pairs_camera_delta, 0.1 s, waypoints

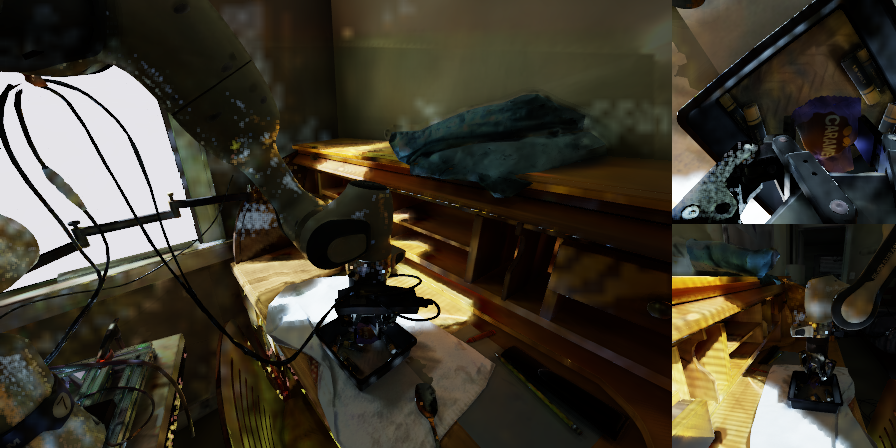R 70 245 597, 5 91 41, -100 4 3, 43. Camera 532, -6 -92 -39

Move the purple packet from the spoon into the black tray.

position x=+6 y=+20 z=+8 rotation rx=-1.5 ry=+0.7 rz=-0.5 grip=-40
